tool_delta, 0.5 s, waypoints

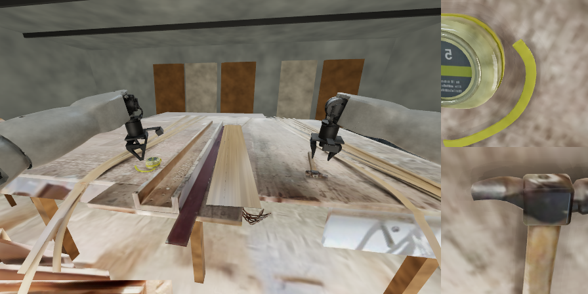R 422 255 573, 6 99 14, -90 -1 43, 54. L -339 246 595, 3 99 12, 31 10 -95, 89. Base. Camera 341, 0 35 94, 100 0 0

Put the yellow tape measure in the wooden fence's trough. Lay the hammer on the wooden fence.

R500500500500500500501 L499501500500500500500 B525500500
